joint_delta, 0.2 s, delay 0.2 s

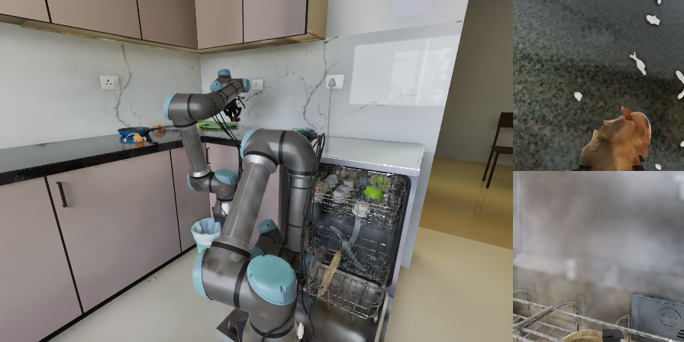R joints 142 -42 139 -197 -119 7, 249 -57 341, 48 -17 -86, -57 69 -45, 0. L joints 148 -109 95 -97 -92 187, 126 815 946, 23 29 -93, 77 -63 -1, 29. Camera -158 -838 1115, 24 92 -30, 97 -26 0

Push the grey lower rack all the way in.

R427549361440592401500 L641341632564477546471
